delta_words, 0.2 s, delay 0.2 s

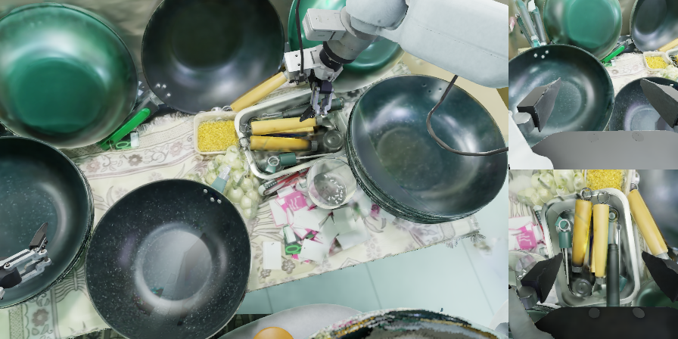R 88 795 472, -35 93 -7, -18 0 98, 92. L -369 648 164, -5 57 82, 100 0 6, 92. Camera 939, 0 93 37, 100 0 0

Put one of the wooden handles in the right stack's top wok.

R left 7 down 6 away 8 ccw 2 tipright 1
